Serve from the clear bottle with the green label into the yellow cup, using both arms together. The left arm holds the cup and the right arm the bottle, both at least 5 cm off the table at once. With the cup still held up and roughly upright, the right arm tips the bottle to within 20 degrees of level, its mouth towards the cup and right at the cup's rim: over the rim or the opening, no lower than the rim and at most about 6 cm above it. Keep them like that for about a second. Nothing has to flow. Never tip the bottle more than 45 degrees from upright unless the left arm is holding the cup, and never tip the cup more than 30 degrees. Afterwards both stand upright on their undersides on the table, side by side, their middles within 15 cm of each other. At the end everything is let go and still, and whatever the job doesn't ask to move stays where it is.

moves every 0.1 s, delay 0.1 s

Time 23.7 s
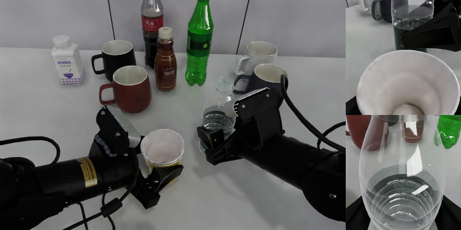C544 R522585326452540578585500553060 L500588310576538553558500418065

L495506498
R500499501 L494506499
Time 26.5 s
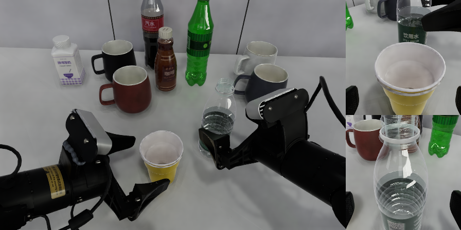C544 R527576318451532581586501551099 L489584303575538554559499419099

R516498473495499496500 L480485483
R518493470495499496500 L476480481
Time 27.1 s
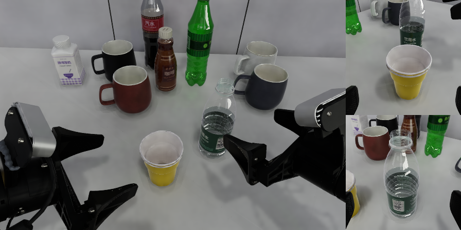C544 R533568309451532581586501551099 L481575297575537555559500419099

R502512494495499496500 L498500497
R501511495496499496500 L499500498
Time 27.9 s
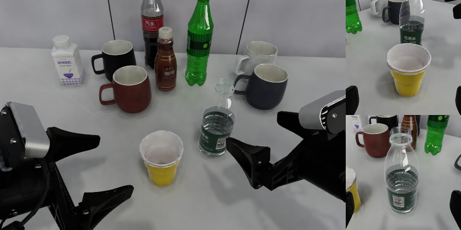C544 R533569308451533581586501552099 L480575296575538554559500419099

R502510496497499497500
R502510496496499497500
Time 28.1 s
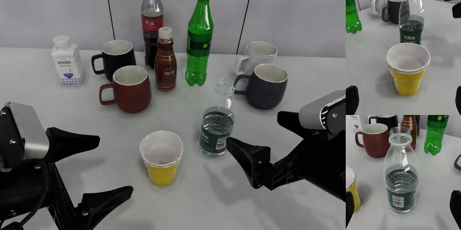C544 R533569308451533581586501551099 L480575296575538554559500419099

R501510496496499497500
R502510496497500496500
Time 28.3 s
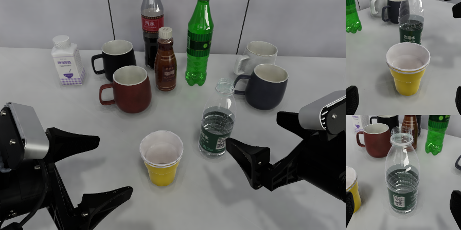C544 R533569308451533580585501552099 L480575296575539554559500419099

R503510497497500496500
R502510496497500496500
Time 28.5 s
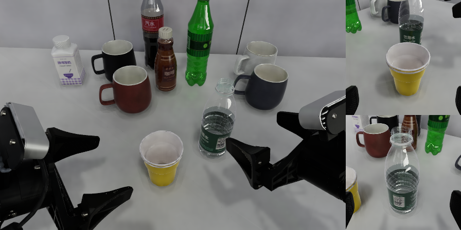C544 R533569308451533581586501551099 L480575296575539554559500419099

R501510496496499497500
R501509496497499497500
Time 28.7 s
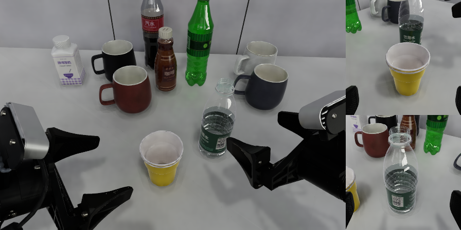C544 R533569308452533581586501551099 L480575296575539554559500419099

R501509496497499497500
R501509496497499496500
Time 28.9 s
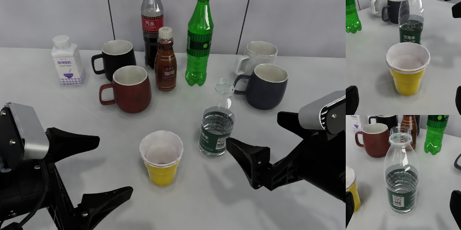C544 R533569308451533581586501551099 L480575296575539554559500419099

R501509496497499497500
R501509496497499497500
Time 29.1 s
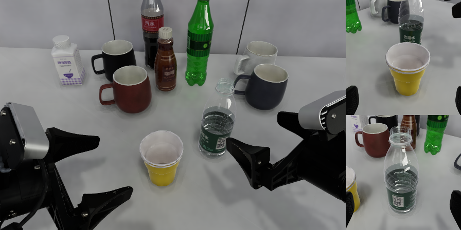C544 R533569308452533581586501551099 L480575296575539554559500419099

R501509496497499497500
R501509496497499497500
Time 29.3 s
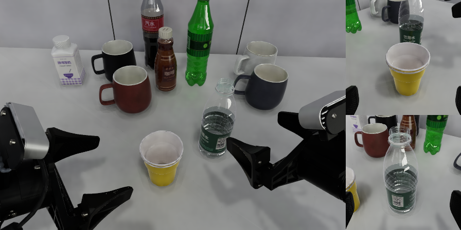C544 R534569308452533581586501551099 L480575296575539554559500419099

R501509496497498497500
R501509496496498497500
R501510496496499497500
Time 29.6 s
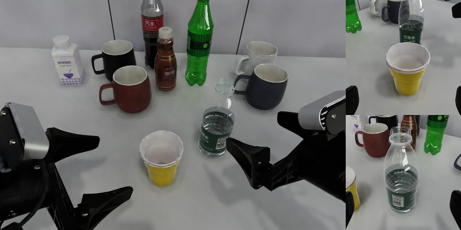C544 R533569308451533581586501552099 L480575296575539554559500419099

R502510496497500497500
R502509497497500496500
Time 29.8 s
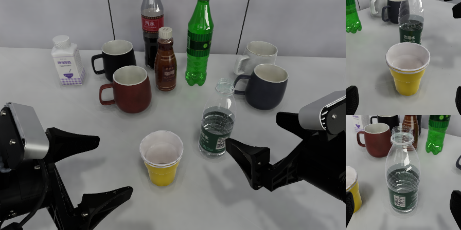C544 R533569308451534580586501552099 L480575296575539554559500419099

R502509496497499496500
R501509496497499497500
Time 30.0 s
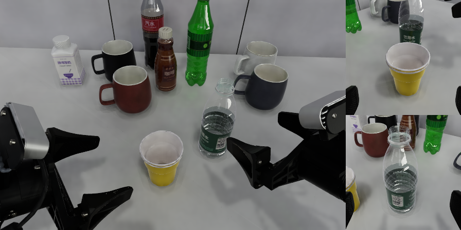C544 R534569308452534581586501551099 L480575296575539554559500419099

done
